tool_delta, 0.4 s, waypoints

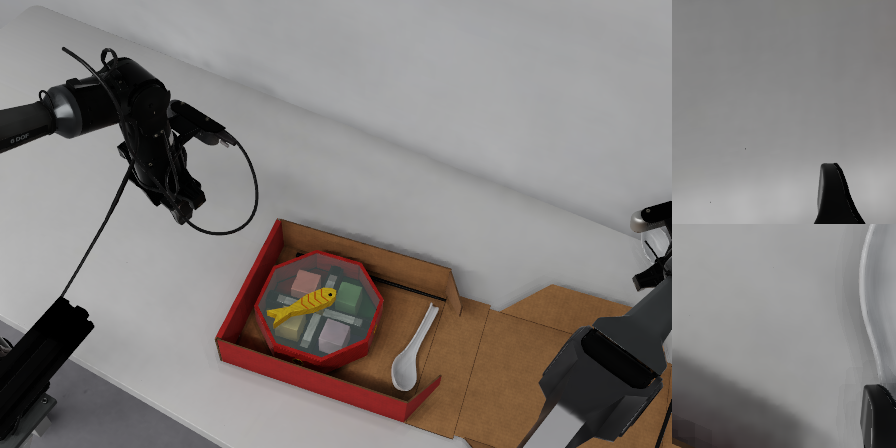R 484 937 614, 14 94 32, 96 -21 20, 15. L -224 834 669, 3 100 4, 76 0 -65, 42. Camera 984, 0 79 61, 100 0 0

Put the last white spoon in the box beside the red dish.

R501502496499499501485 L500500500500500500500
